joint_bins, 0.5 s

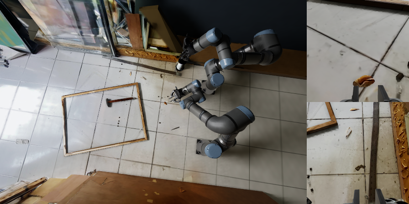R joints -73 -54 -112 -79 82 16, 372 -370 420, 45 -1 -89, -2 -100 0, 22. L joints -143 -118 -114 -35 136 -86, 377 -102 68, 60 39 -69, 55 -84 1, 26. Camera 505 205 1368, 3 -20 -98, -99 -14 0

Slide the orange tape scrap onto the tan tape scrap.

128 128 128 128 128 128 64 132 120 124 146 128 136 77
